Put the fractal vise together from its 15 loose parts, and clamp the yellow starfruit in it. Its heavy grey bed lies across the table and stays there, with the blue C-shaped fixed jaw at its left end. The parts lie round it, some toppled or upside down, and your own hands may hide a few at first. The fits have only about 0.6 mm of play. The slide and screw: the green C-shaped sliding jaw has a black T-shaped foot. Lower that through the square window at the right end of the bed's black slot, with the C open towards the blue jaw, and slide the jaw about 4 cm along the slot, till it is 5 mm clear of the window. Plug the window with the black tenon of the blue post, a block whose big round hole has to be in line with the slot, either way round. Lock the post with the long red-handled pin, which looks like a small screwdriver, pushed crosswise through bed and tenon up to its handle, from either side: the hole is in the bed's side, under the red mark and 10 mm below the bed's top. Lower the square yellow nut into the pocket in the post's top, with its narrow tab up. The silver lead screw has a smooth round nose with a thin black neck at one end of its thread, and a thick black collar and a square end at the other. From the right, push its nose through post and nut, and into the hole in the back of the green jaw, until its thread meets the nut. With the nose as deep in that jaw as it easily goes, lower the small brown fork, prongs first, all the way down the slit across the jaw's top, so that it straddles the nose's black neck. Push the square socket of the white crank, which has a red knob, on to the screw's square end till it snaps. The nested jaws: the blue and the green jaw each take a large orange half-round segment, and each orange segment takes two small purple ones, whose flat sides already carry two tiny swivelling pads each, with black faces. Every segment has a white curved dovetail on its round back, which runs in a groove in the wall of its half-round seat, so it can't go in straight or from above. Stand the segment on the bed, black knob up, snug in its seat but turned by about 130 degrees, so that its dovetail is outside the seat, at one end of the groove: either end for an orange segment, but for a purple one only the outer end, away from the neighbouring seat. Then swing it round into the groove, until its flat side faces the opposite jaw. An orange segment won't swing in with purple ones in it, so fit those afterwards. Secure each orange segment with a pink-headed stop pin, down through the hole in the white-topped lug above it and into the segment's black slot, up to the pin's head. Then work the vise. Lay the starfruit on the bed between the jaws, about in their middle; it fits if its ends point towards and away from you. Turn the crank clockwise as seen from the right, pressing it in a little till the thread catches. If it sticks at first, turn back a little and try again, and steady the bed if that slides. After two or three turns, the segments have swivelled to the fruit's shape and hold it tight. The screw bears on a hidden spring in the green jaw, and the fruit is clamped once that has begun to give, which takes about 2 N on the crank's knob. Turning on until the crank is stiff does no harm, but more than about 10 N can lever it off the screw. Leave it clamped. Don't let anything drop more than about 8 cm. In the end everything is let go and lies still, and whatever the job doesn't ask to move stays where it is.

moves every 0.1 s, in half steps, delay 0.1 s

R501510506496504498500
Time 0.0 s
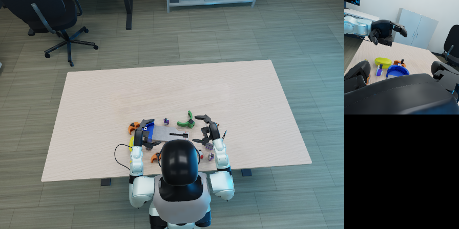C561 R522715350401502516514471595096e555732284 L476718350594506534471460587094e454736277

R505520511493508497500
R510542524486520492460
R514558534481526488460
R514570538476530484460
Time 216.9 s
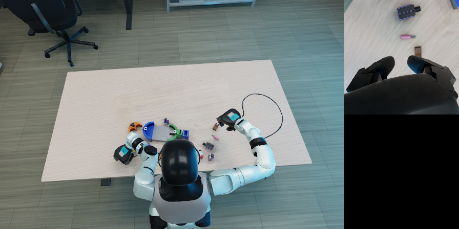C561 R565730359499600500425499566020e584689301 L427769335491599513416500446013e468719319

L501514497
L501510497
L502506499502498499516
L502506499501498497516
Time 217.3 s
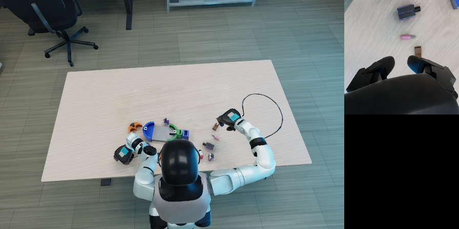C561 R565730359499600500425499566020e584689301 L427771335491599513416499446013e467719319

L501506497501498497512
L501506497499498498508
L502502499500500500506
L502502499500500500506
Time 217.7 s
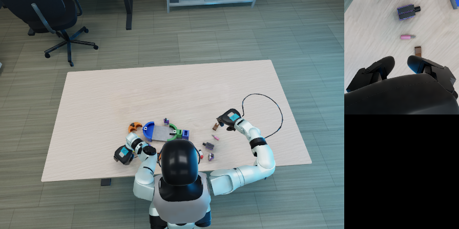C561 R565730359499600500425499566020e584689301 L427771334491599513416500445017e467719319

L502500499500500500505
L500500500500500500505
L501500502500500500505
L501500502500500500505
L501500502500500500505
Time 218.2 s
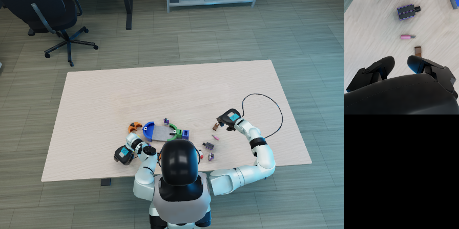C561 R565730359499600500425499566020e584689301 L427771334491599513417500445018e467719319

L500500500500500500505
L498500501500500500505
L500492500500500500505
L502486499500500500505
L501472497501500502505
L501462494501500502505
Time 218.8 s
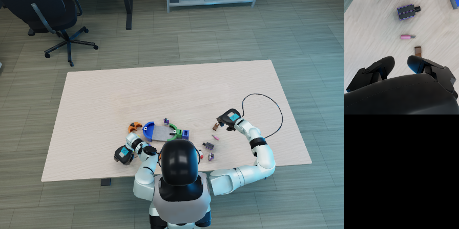C561 R565730359499600500425499566020e584689301 L427770334492599514417501445018e467719319

L499462494499500503505
L499468494499500503505
L498482497498500501505
L499490498498500501505
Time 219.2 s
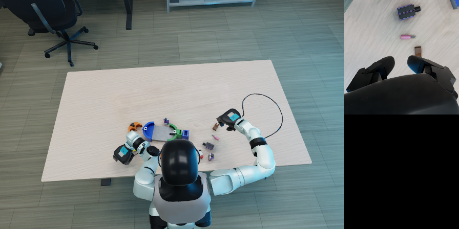C561 R565730359499600500425499566020e584689301 L428765334491599514417501445018e470719319

L499496498498500501505
L497496499498500501505
L497496499498500501505
L497498499498500501505
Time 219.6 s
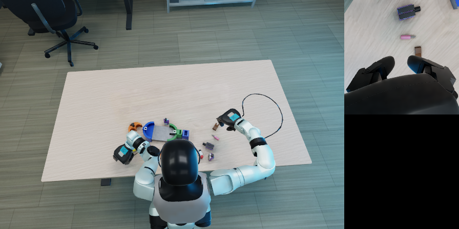C561 R565730359499600500425499566020e584689301 L428765334492599514417501445018e470719319

L496498498499500503505
L499498498501500502505
L499498498500500500505
L502502499500500500505
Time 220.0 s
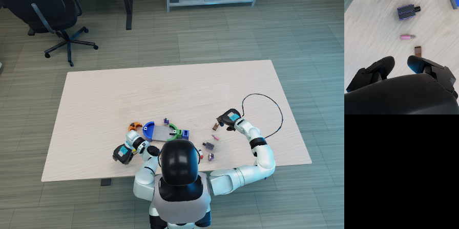C561 R565730359499600500425499566020e584689301 L427764334491599514417500445018e470719319

L499502498500500500505
L499502498500500500505
L500502500500500500505
L501500502500500500505
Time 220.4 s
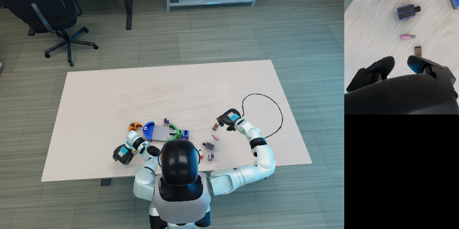C561 R565730359499600500425499566020e584689301 L427765333491599513417500445018e470719319

L500500500500500500505
L500500500500500500505
L501498502500500500505
L490496506507502503505
L480492513510502505505
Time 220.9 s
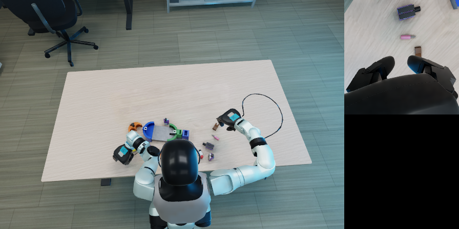C561 R565730359499600500425499566020e584689301 L427765333491599514417500445018e470719319

L456482525521502511505
L440474532528504515505
L434470538532508518505
L435466543533512519505
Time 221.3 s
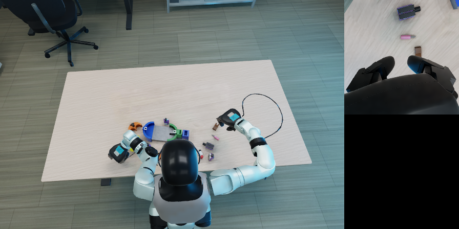C561 R565730359499600500425499566020e584689301 L420762337485596525416500446018e467720319

L449470536527508516505
L451464539527514516513e485494502
L446458543530516519513e482494502
L437442546529522524511
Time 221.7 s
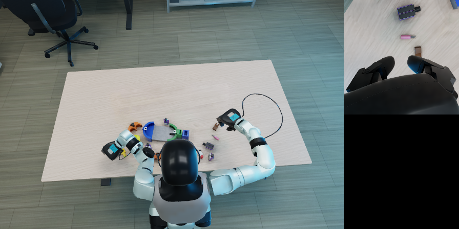C561 R565730359499600500425499566020e584689301 L411757343478588542412501452021e462720318

L443438552529526524509
L455440549524530523507
L462440549522530524506
L474442549520534521506
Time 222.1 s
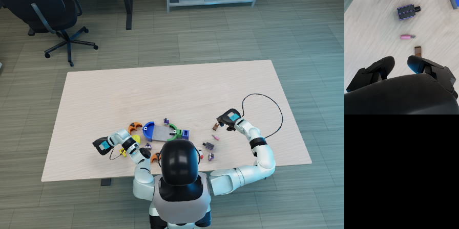C561 R565730359499600500425499566020e584689301 L401747352475577559406496465025e458720317

L475438551518536522505
L484440550515538521505
L494444551513540520505
L506454548508540516505
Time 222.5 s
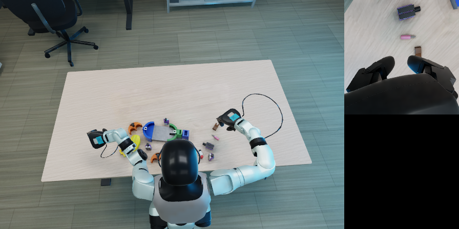C561 R565730359499600500425499566020e584689301 L397738360480568571402487485026e454719316

L508456544507540515505
L516462542504540514505
L520464540502540515505
L529472539498542513505
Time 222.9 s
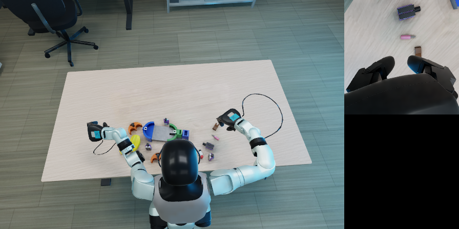C561 R565730359499600500425499566020e584689301 L399732368492565575403479508026e451719315

L531476535496542512505
L535484530493542511505
L537492526490542511505
L539496521489540509505
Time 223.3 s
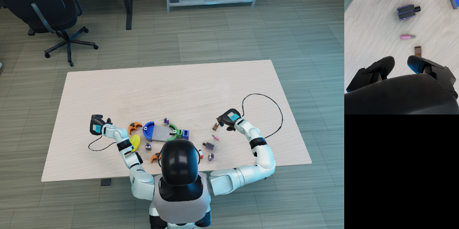C561 R565730359499600500425499566021e584689301 L405730374507569572410474534026e449720313

L538500516488538507505
L541506512485536507505
L541510510484536508505
L542518503481536507505
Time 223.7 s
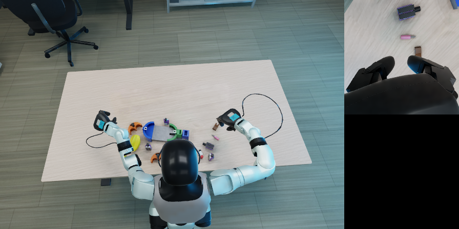C561 R565730359499600500425499566021e584689301 L413732377521576562422475557026e447720311

L541522498480536505505
L539522495479534504505
L537524491479532504505
L535528485476532503505
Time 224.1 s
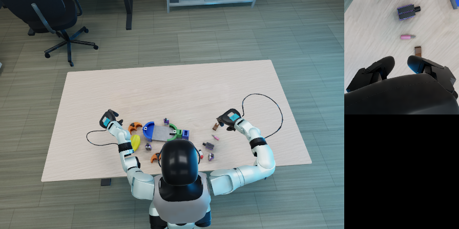C561 R565730359499600500425499566021e584689301 L422737377531584545438482576026e446721310

L537532480476532503505
L534534475473530502505
L534538472472530501505
L529536468472526501505
